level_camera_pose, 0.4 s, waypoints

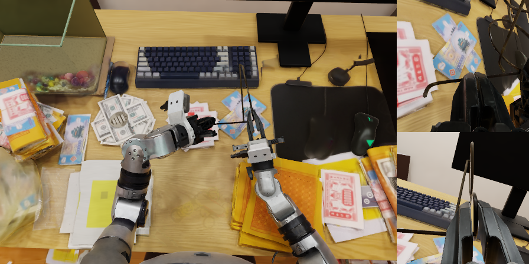R 129 556 274, -17 -22 96, 95 -28 10, 6. L 33 581 271, 66 51 55, 70 -68 -22, 0. Camera 701, 0 92 38, 100 0 0
R532639318483478596595472510006 L508645318566551555570432478000

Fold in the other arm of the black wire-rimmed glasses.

R532639318484478596595472510000 L510655314574546549563427474000
